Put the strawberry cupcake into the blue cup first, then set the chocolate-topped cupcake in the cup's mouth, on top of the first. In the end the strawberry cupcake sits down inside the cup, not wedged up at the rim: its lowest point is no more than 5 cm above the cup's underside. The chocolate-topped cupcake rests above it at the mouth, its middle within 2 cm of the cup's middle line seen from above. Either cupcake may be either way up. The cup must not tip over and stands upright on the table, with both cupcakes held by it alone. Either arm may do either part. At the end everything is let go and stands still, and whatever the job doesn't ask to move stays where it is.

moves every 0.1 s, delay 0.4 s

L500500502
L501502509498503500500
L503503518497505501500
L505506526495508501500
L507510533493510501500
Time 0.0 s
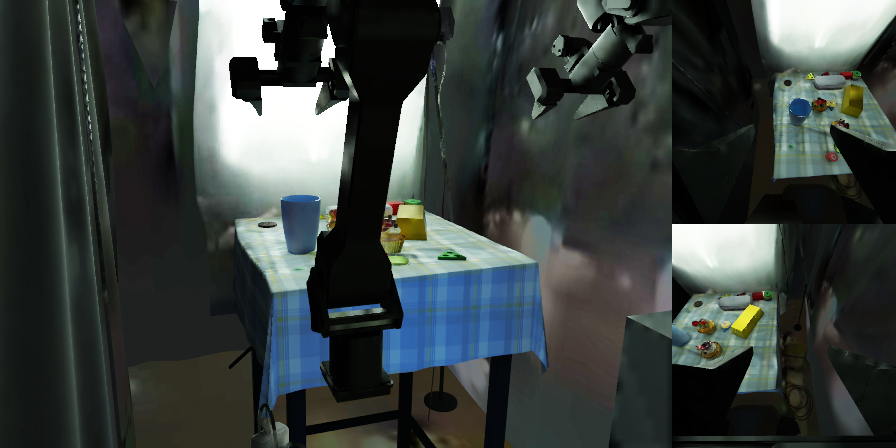C513 R601509504479567572596501527087 L482507471481566573596499526086

L508513540493512501500
L511519545492514501500
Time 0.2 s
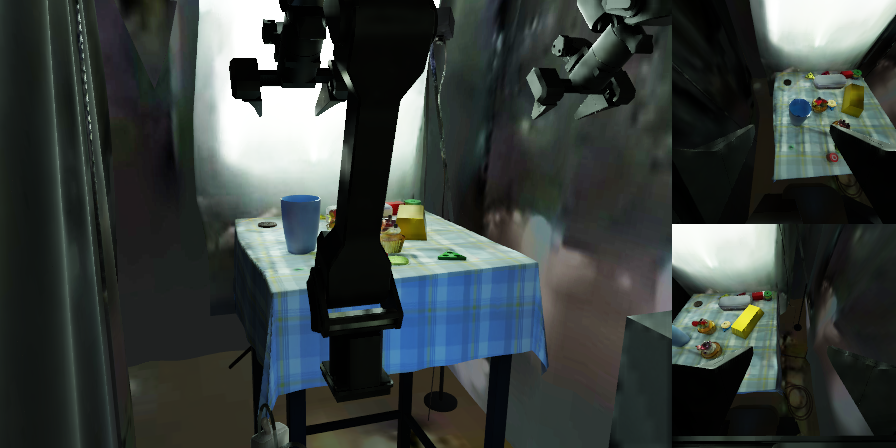C513 R601509504479567572596501527087 L483508475483567572597500523086

L513524548492515501500
L515530548492516501500
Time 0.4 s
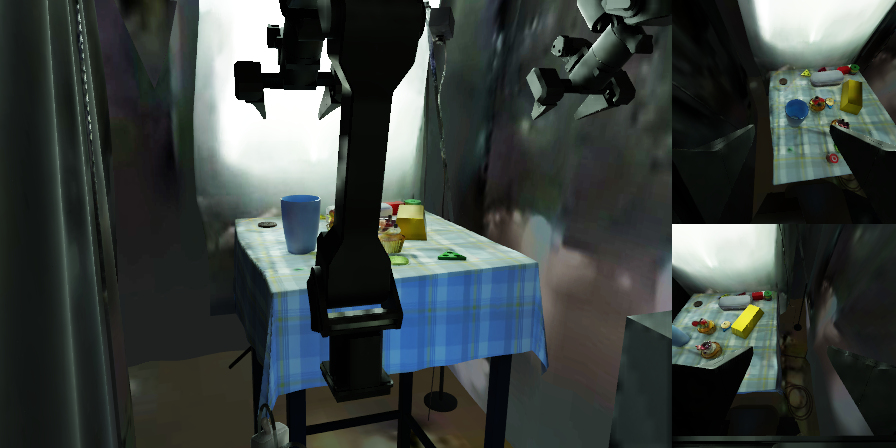C513 R601509504479567572596501527087 L484510481487570570599502517086

L517535548492516500500
L519540545492516500500
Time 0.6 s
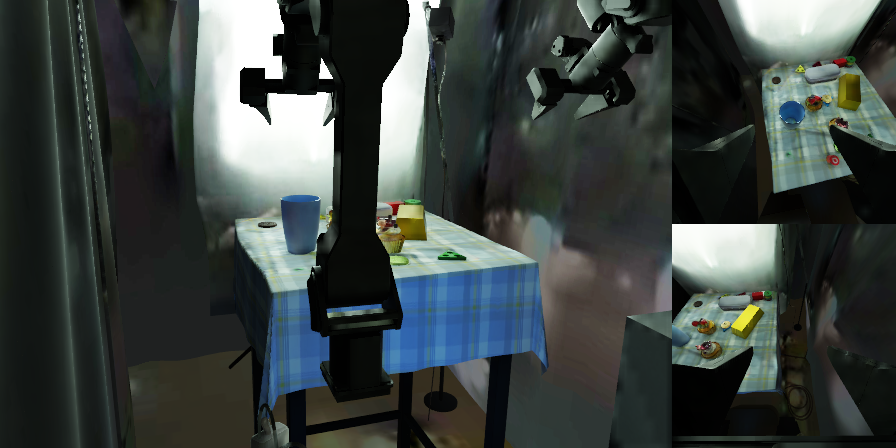C513 R601509504479567572596501527087 L486514490493574567600503507086

L520543542492516500500
L521544537493515500500
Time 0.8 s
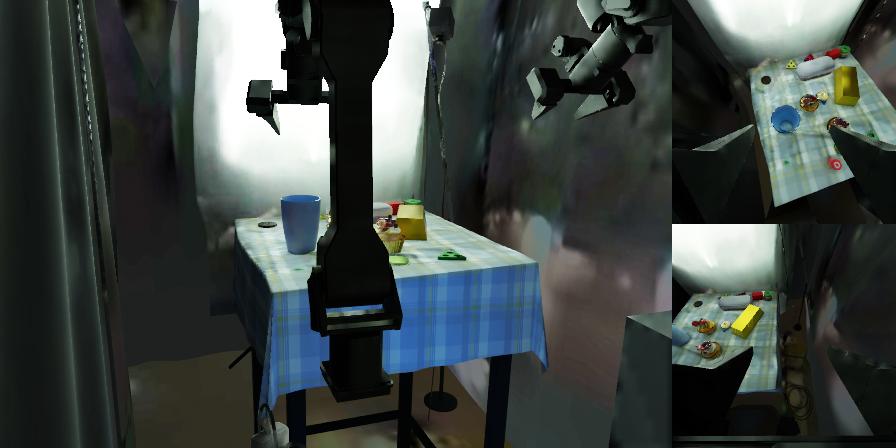C513 R601509504479567572596501527087 L489521499499578562600504496086

L519543531494513500500
L517538525495511500500
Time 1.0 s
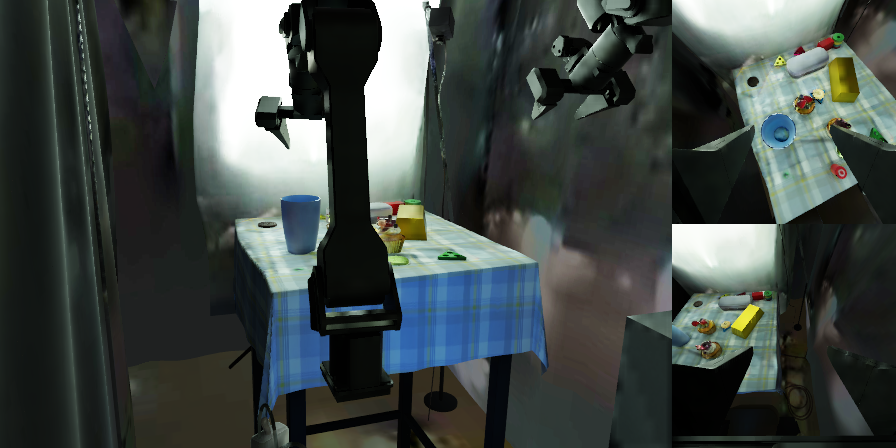C513 R601509504479567572596501527087 L493529508506582557599503485086

L515532519496510499500
L511524513498508499500
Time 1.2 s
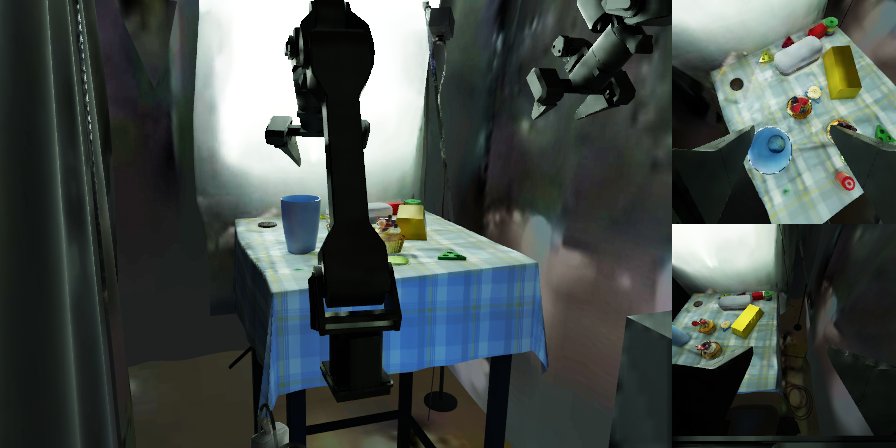C513 R601509504479567572596501527087 L497539516512585551597502474086

L507515508499504500500
L504505503
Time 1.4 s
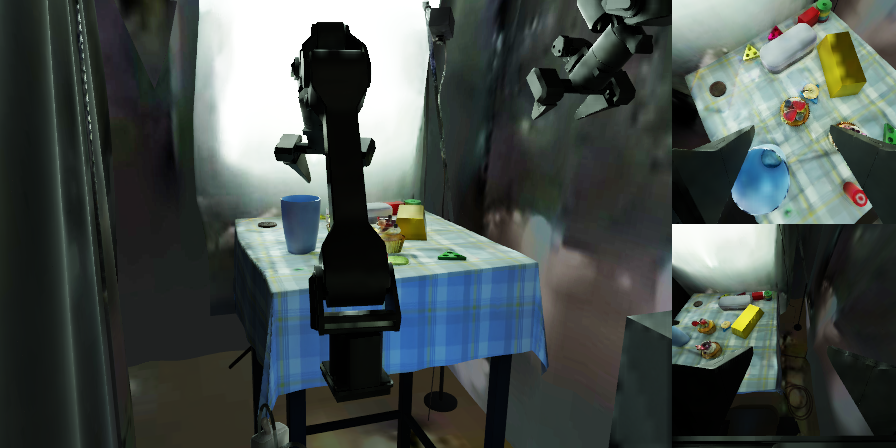C513 R601510504479567572596501527087 L501547521516587547594500467086

L501499502
L500498501
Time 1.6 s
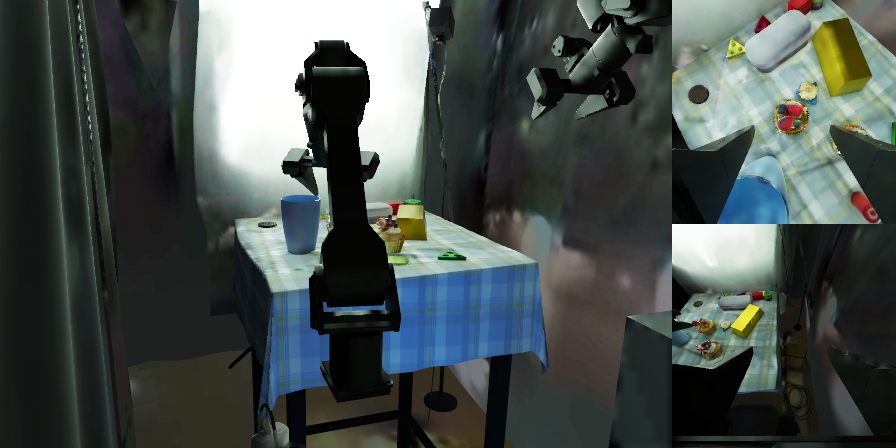C513 R601510504479567572596501527087 L503554523520588543592499461086

hold
hold
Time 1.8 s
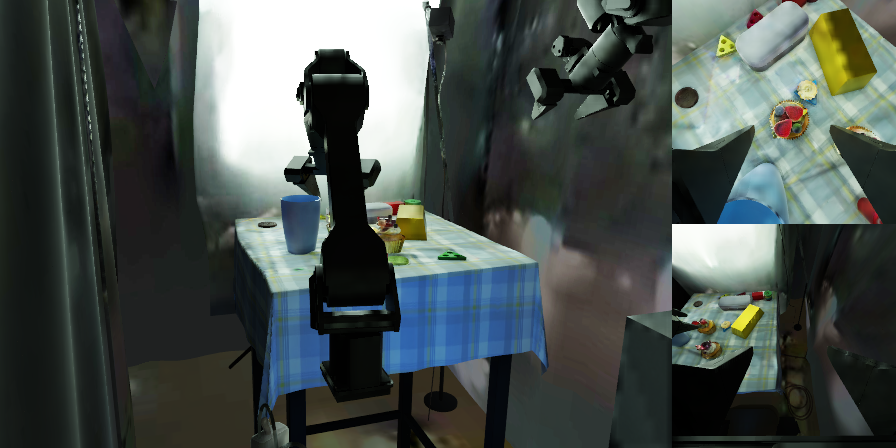C513 R601510504479567572596501527087 L504555524520588543592499460086

hold
hold
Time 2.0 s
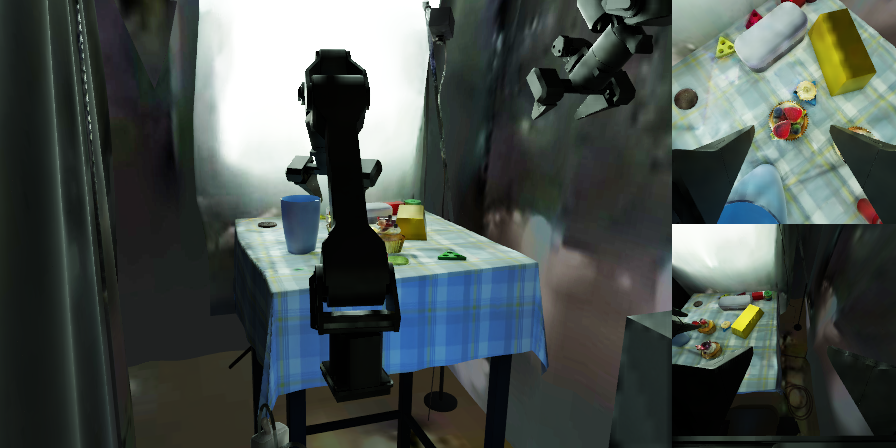C513 R601510504479567572596501527087 L504554524520588543592499460086

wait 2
L502505503500504499500
L504515511501513499500
L505525515502519499500
L504523512502516499500
L502511506501508499500
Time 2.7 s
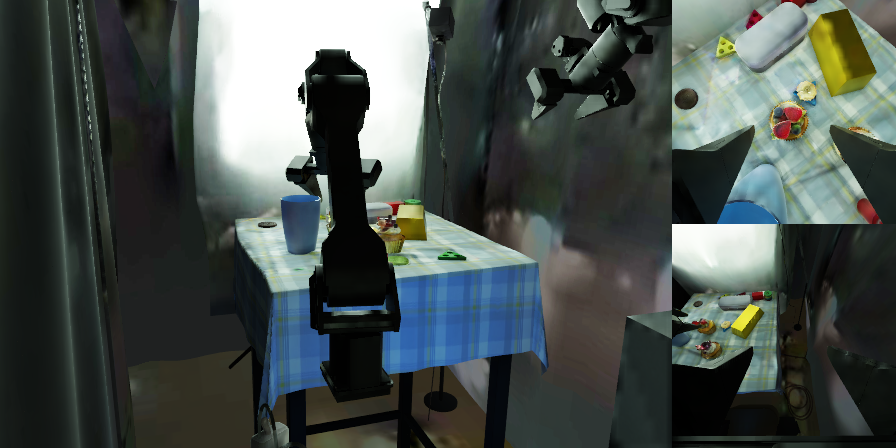C513 R601510504479567572596501527087 L504555524521588543591499459086

L500502502
hold
